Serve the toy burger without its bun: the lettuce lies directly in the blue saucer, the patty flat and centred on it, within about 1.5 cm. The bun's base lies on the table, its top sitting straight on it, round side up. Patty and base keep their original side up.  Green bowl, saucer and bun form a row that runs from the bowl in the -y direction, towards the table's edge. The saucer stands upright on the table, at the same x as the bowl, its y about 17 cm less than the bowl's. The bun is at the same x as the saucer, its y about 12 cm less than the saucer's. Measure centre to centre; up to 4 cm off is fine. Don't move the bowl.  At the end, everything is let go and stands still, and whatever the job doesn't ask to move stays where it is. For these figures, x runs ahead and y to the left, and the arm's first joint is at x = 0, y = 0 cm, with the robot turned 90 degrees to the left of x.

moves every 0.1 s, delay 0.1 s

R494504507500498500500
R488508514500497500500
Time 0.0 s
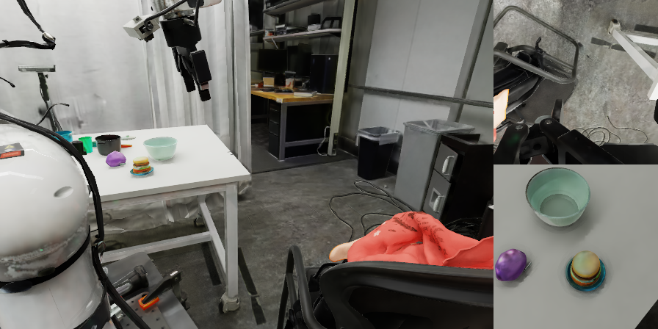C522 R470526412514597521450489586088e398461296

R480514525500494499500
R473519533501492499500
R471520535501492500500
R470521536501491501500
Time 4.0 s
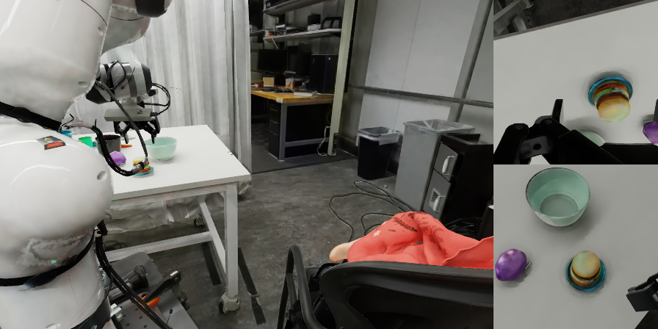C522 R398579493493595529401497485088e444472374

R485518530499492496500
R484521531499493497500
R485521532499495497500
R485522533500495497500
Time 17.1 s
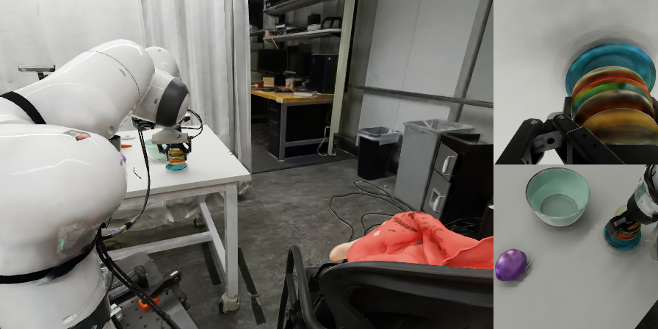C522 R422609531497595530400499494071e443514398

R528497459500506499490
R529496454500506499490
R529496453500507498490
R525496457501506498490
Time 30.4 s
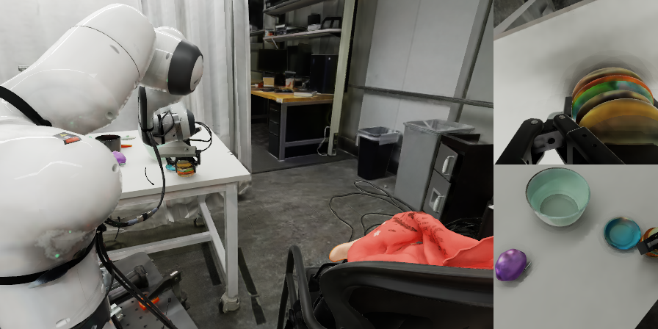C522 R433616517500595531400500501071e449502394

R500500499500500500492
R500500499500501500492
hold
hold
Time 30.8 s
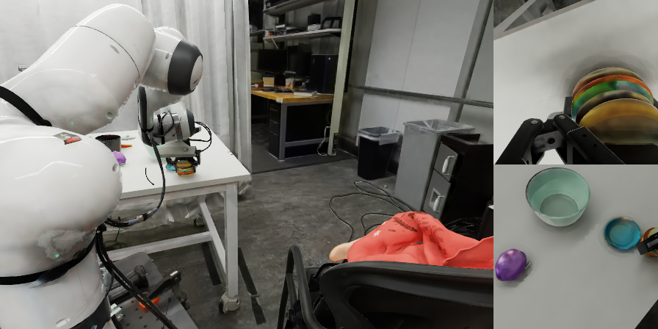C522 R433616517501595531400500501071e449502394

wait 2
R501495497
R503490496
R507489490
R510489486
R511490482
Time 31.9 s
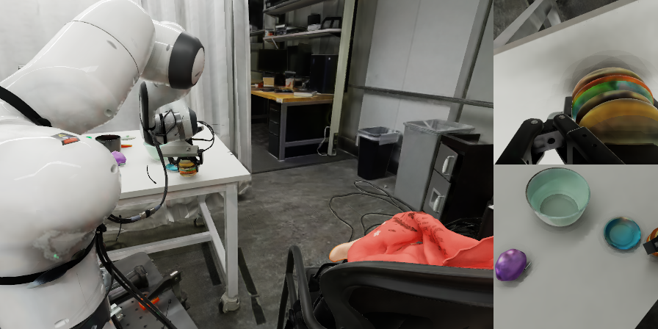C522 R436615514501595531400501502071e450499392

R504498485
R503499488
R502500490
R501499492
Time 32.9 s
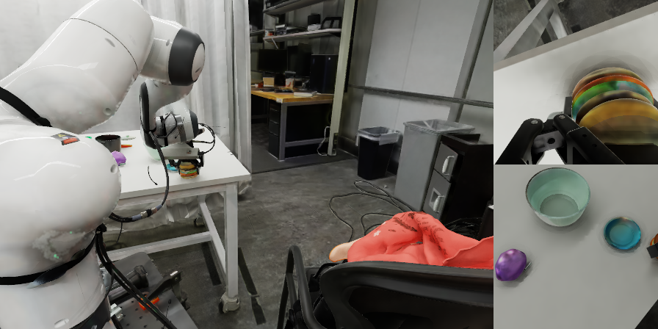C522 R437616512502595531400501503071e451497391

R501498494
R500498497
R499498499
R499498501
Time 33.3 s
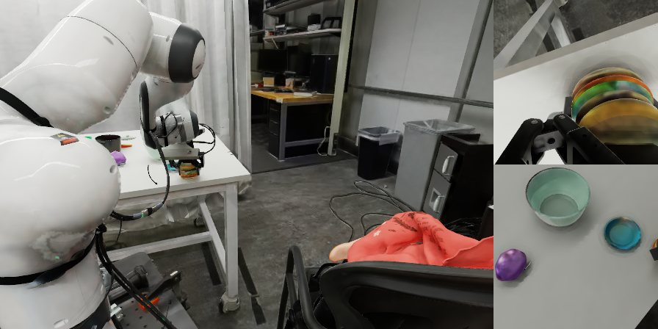C522 R438616510502595530400501503071e451496391

R498498502
R498499503
R498499502
R499500502
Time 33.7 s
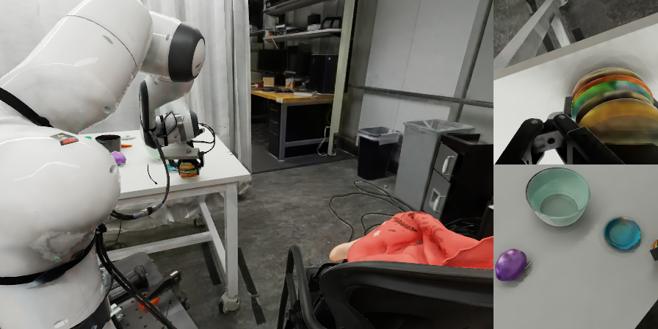C522 R437615510502595530400501503071e451496391

hold
hold
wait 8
R500501502500500500514
R500501502500500500513
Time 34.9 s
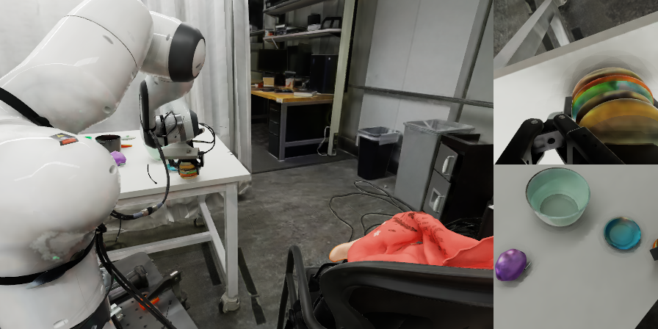C522 R437615510502595531400501503071e451496391

R500501501500500500513
R500502501500500500505
R499502500
R499502500
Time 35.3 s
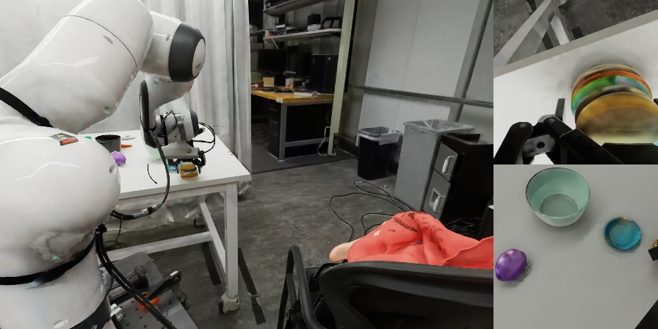C522 R437615510502595531400501503084e451496391

hold
hold
hold
hold
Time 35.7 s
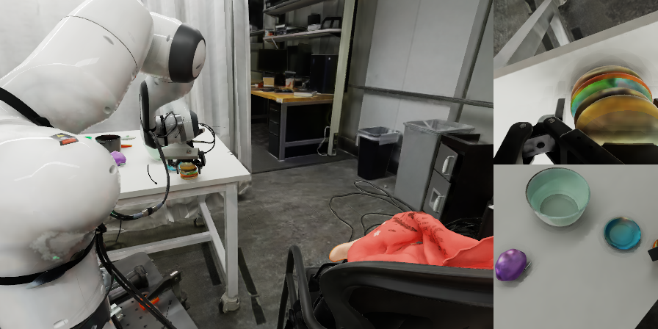C522 R437615511501595531400501503084e451496391

hold
R499496500
R498493499
R498491499
R499491497
R500492496
R501493495
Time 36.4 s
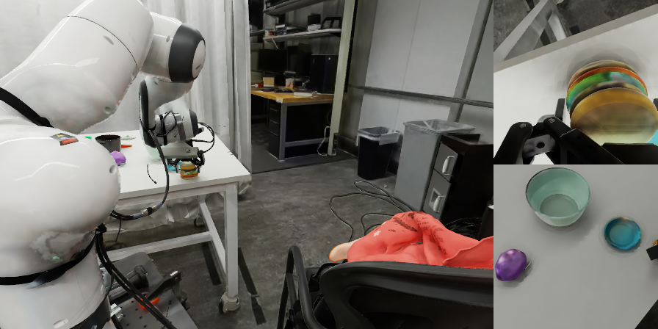C522 R436614511501595531400500503084e451496391

R502494495
R502494495
R502495495
R502496494
R502499493
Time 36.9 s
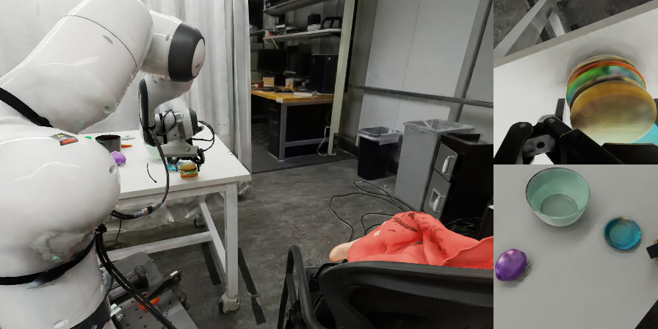C522 R436613512501595532400500503084e451495390

R502500493
R502501495
R502501497
hold
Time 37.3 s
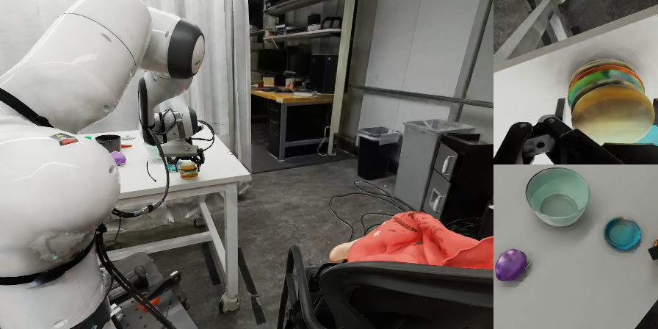C522 R437613510502595531400501503084e451494390

hold
hold
hold
R499500501500500501479
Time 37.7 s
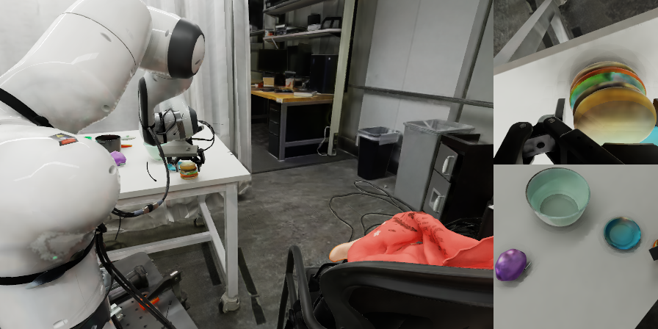C522 R437613510502595531400501503084e451494390

R499500501500500501479
R499500501500500500481
R499500501500499500491
R499501501500499500493
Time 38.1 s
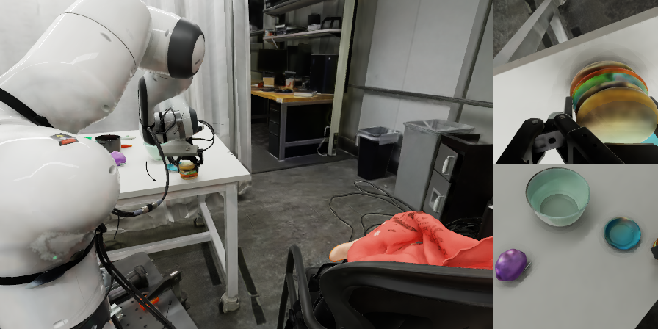C522 R437613510502595531400500504070e451494390

R499501501500499500493
R499501501500499500493
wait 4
R498494502
R497488504
R488485516500498500490
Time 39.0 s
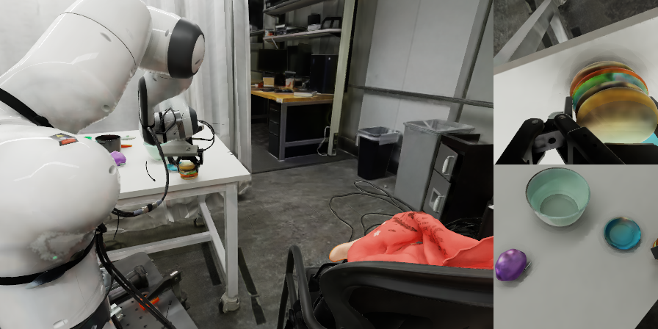C522 R436612510501595530400500502070e450494390

R481484527
R483488526500498500490
R478494533501497500490
R476502538501496501490
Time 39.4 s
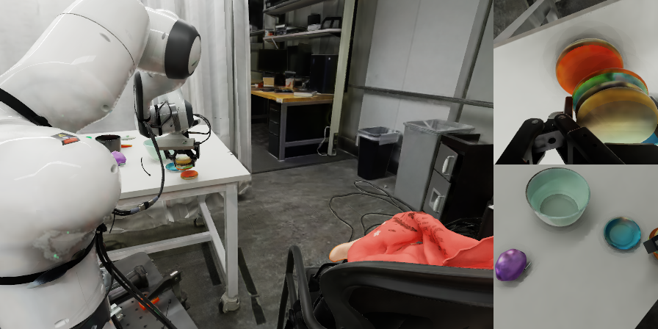C522 R430607516501595530400501500070e448497392

R477506541501497501490
R477507543501497501490
R480507541
R483507537501498501490
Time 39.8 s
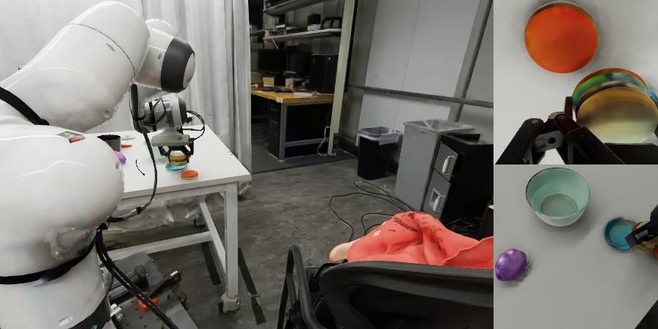C522 R424607523500595530400501496070e444503395

R489506531
R493508527
R496510523
R497511520501500501490
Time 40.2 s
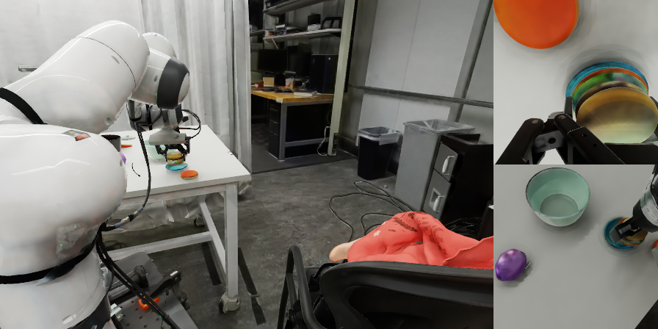C522 R419608530499595530400501494070e440511398

R497511518
R498509516
R499510513
R501511511
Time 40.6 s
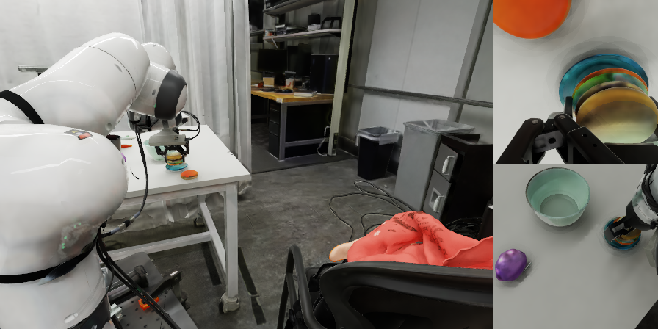C522 R418610532499595530400501494070e439516399

R502511509501500500490
R503508507
R503506507
R504503506
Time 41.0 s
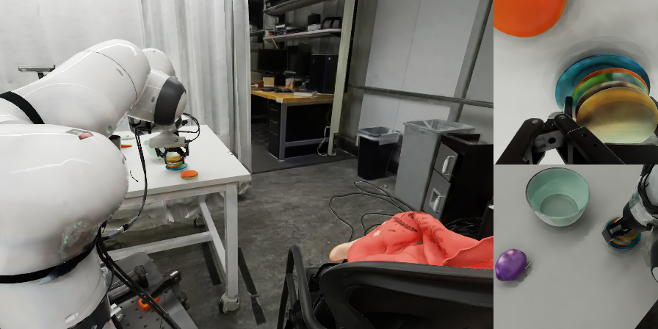C522 R418612533499595530400501493070e438518400

R504502506
R504502505
R503503505
R503503504
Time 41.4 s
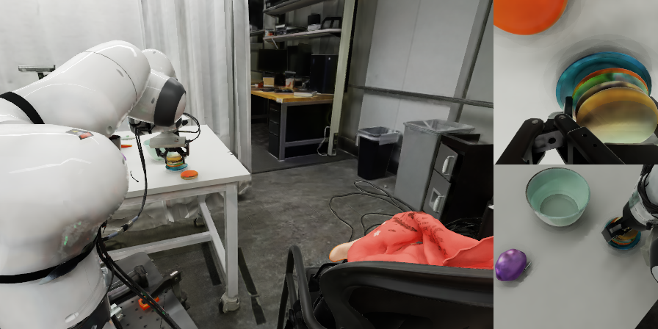C522 R418612533499595530400501493070e438519400

R502503503
R501502502
hold
hold
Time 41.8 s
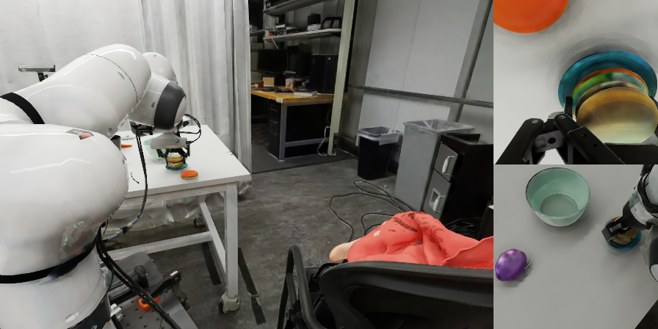C522 R418613534499595531400500494070e438521400

hold
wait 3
R501501501
R501503502
R501504502
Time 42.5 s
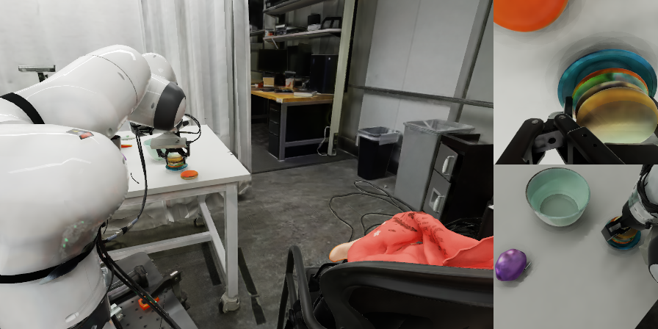C522 R419613534499595530400501494070e437521400

R500505502
R500504502500500500514
R500503502501500500514
R500501502501500500514
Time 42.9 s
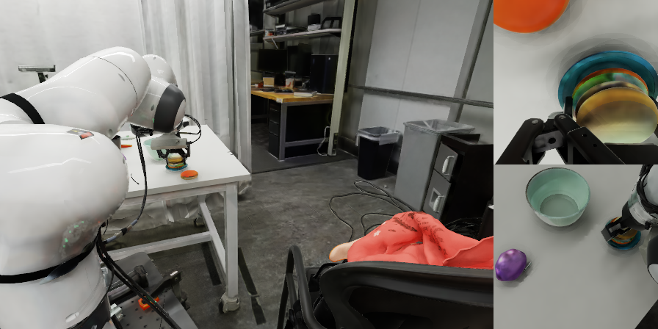C522 R418614534499595530400501494078e437522401

R500501502501500500505
hold
hold
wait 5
R500494498
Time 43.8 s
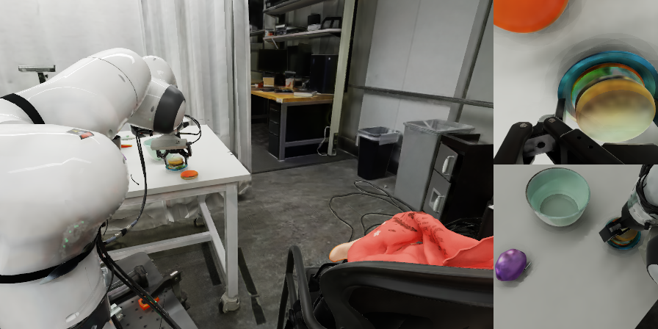C522 R418615535499595531400500494083e437522401

R500488495
R500484491
R501480487
R502483485
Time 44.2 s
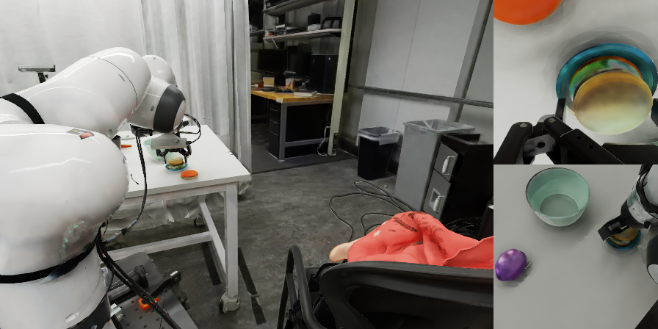C522 R418612536498595533400500493083e437521400

R503488485
R504493486
R503496487
R503497488
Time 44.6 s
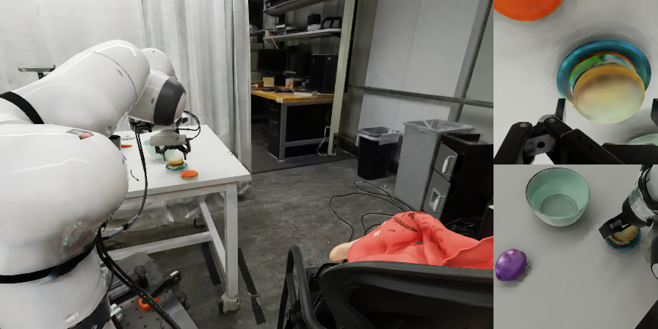C522 R418610535498595532400501492083e438517400

R502497489
R502498489
R499502488
R497506489
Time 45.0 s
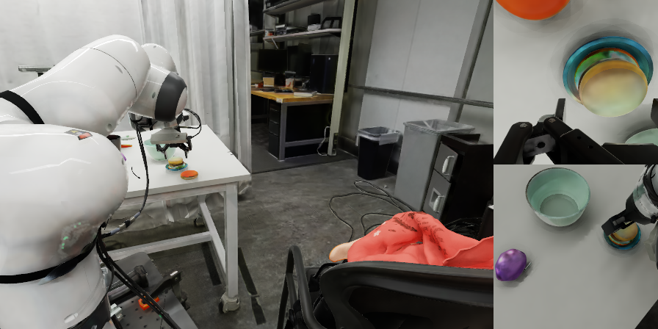C522 R419607534499594533400501494083e439515399

R496509492
R497507496
R499504500
R500501502
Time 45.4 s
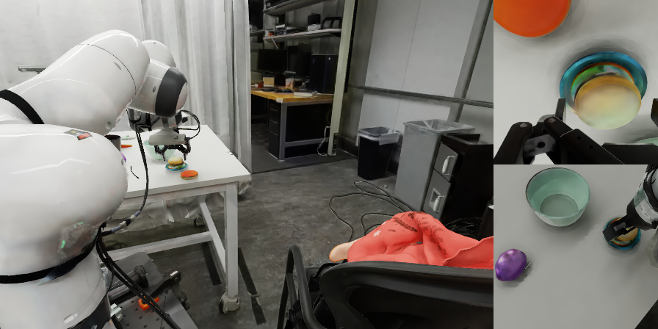C522 R418609531499595530400500494083e439514399

R501499503
R501499503
R501499503
R500500503
R500500503
R500500503
R499500502
R499501502
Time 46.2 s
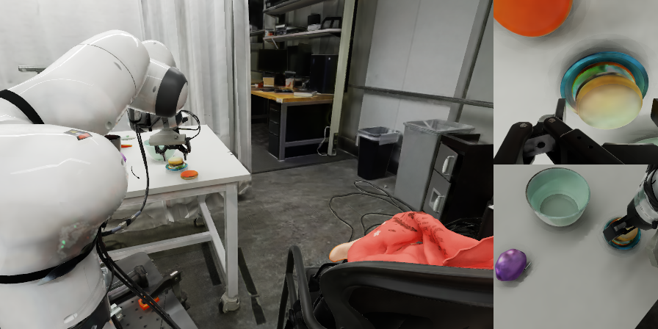C522 R419609532499595531400501494083e439514399

R499501501
R499502501
R499502501
R499502501
R499502501499500500465
R499502501499500500465
R499501500499500500468
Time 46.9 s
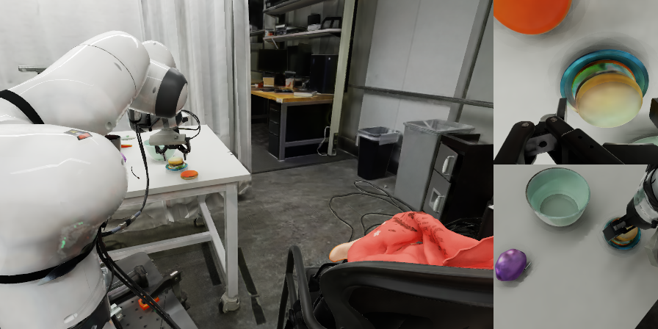C522 R418609532499595531400501494072e439514399

R500501499499500500477
R501500498499500500486
R501501498499500500491
R501501498499499500491
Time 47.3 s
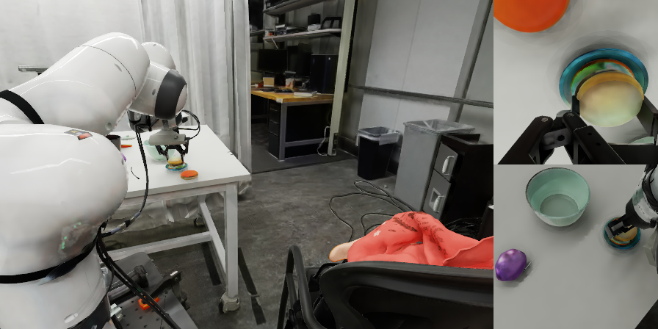C522 R418609532499595531400501494058e439515399

R500501498499499500491
hold
hold
hold
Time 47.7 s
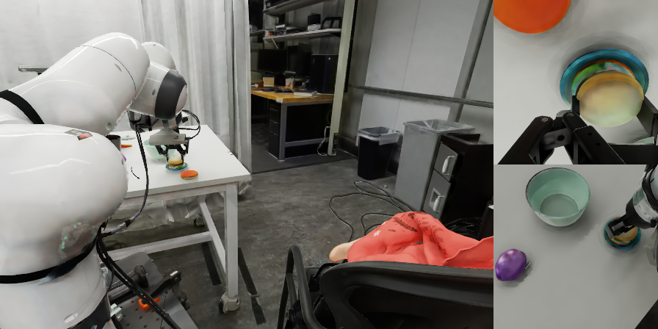C522 R419609532499595531400501494058e439515399

hold
R499493499
R499486499
R506477492500501501490
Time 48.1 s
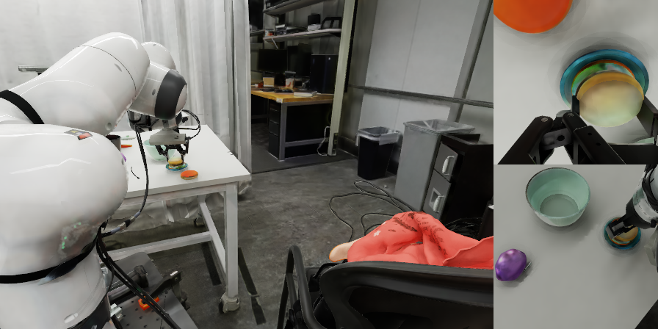C522 R418608532499595530400501493058e439513399

R512468484500502501490
R522471472500504501490
R529478460500505501490
R529486455500506501490
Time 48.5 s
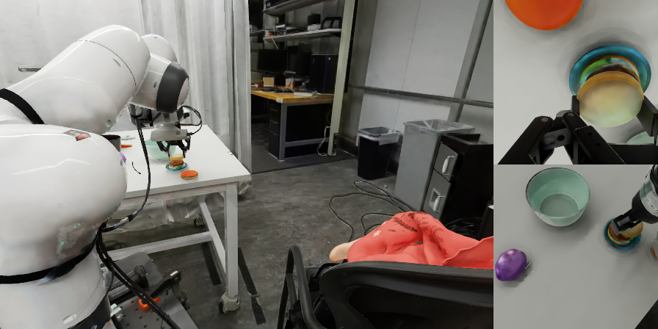C522 R423603530500595530400502494058e442508397

R530491450501506502490
R529493449501507501490
R524493454501506501490
R521497459501506501490
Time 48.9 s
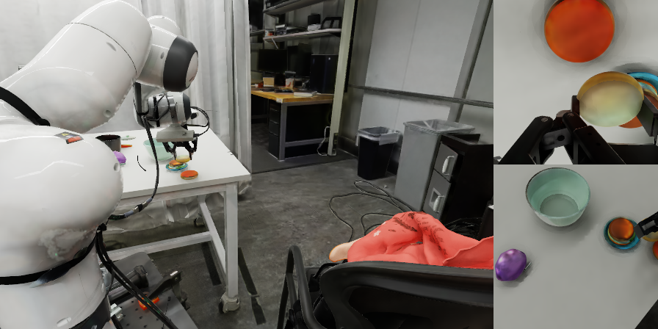C522 R432604520500596529400501498058e448498393

R517500466502505500490
R514503471502505500490
R510501478502504500490
R506502484502504500490
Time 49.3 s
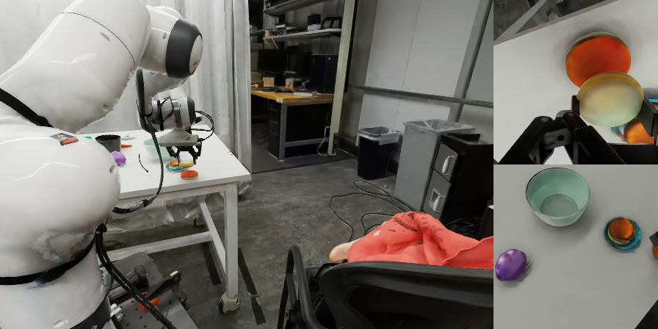C522 R436607512501596528400501500058e450493390

R504501489503503500490
R503501492503503500490
R503501494503503500490
R503500496503503500490
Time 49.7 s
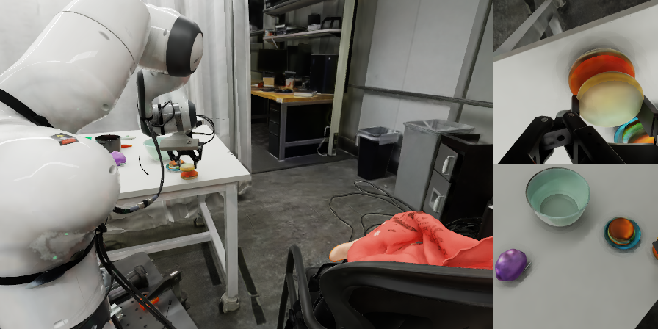C522 R437609511500596528400500500058e451493389

R502501497504503500490
R501503498504503500490
R501502499504503500490
R501501499504503500490
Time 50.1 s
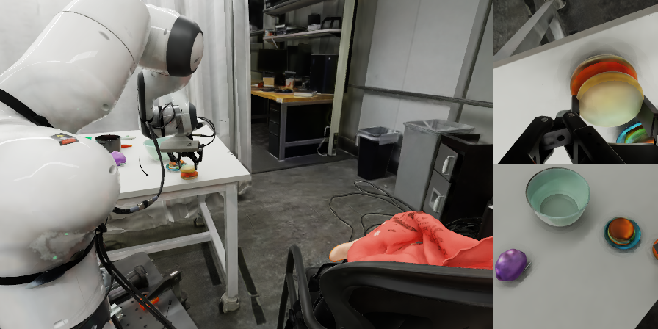C522 R437611510500596528400500501058e451493389

R500499500504502500490
R500497501504502500490
R501496501503502499490
R501496501503502499490
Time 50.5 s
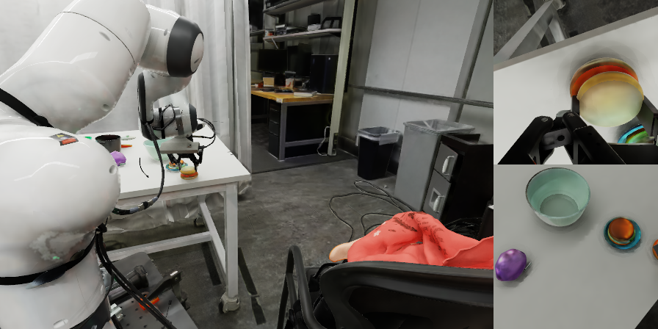C522 R437611510500596529400500501058e451494390

R501497499503502499490
R500497498
R501497497
R501496497
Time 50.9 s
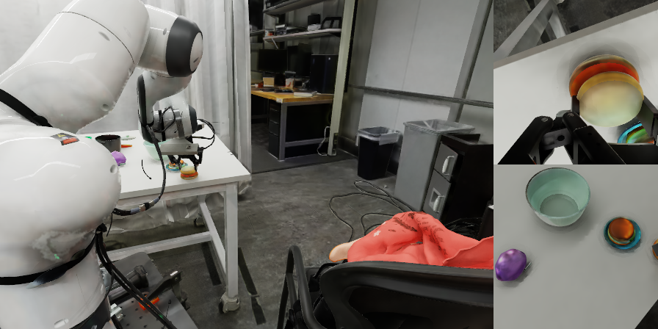C522 R437611511501595531400500502058e450493389

R501495497
R501496498
hold
hold
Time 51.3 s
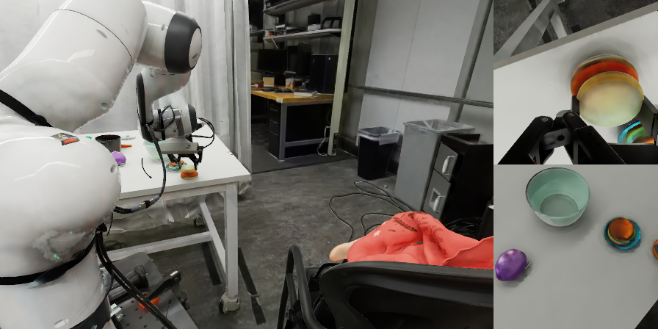C522 R437610510502595532400501503058e450492389

R500502500
R500502500
R500502501
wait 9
R500503504
R500505506
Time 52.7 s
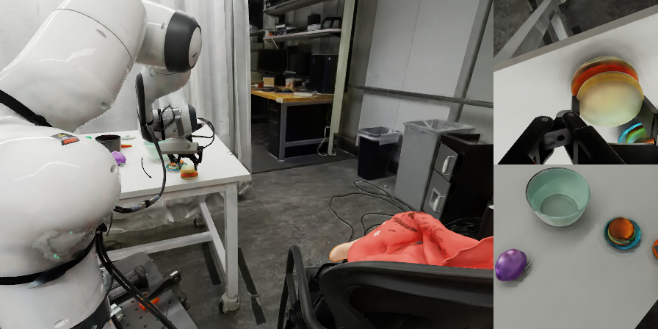C522 R437610510502595531400501503058e450492389

R500505506
R500505506
R500503504500500500525
R500501504500500500525
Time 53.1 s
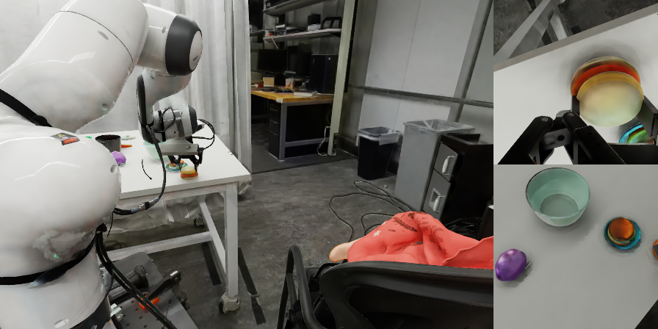C522 R437611511501595531400500503063e450493390

R500501503499500500525
R500501502499500500517
R500500502500500500508
hold
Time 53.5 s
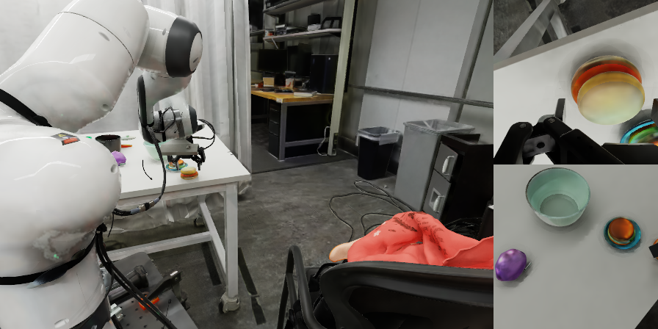C522 R437612511502595531400501503084e450494390

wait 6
R500490499
R500479499
R500460494
R499444488
